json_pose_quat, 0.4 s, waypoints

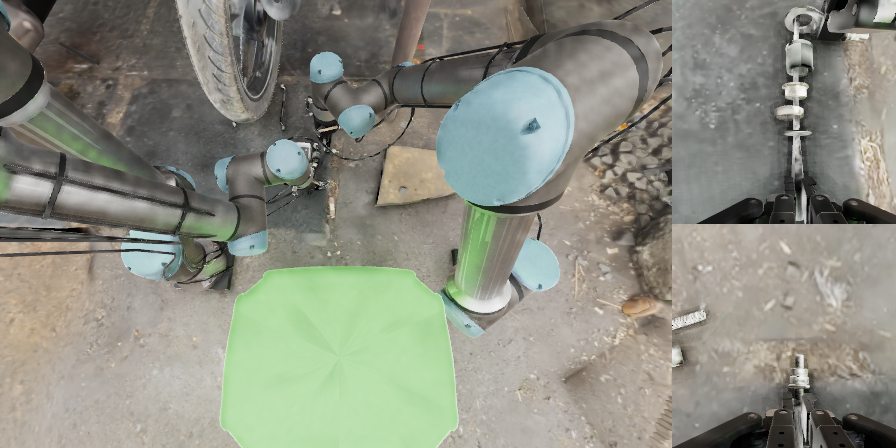R 413 57 35, 1 5 -100, -99 11 0, 10. L 259 106 35, 26 -3 -96, -9 -100 1, 9. Camera -103 1 769, 31 2 -95, 3 -100 -1
{"right": {"position": [0.413, 0.057, 0.035], "rotation": [0.019, -0.666, 0.745, 0.015], "gripper": 0.010}, "left": {"position": [0.259, 0.106, 0.035], "rotation": [0.011, 0.990, -0.044, 0.132], "gripper": 0.009}}

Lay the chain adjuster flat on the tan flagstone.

{"right": {"position": [0.407, 0.063, 0.053], "rotation": [-0.001, -0.659, 0.752, -0.002], "gripper": 0.000}, "left": {"position": [0.258, 0.108, 0.048], "rotation": [0.012, 0.990, -0.053, 0.132], "gripper": 0.000}}
